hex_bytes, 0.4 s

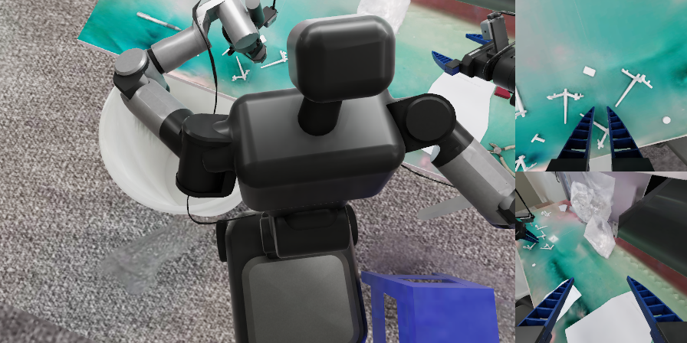R 497 948 551, -39 60 69, 88 3 47, 102. L -14 1132 633, 15 97 21, 79 0 -61, 23. Camera 1175, 0 97 23, 100 0 0

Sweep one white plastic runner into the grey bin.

8008008008008008000006937E78A4800800800C90
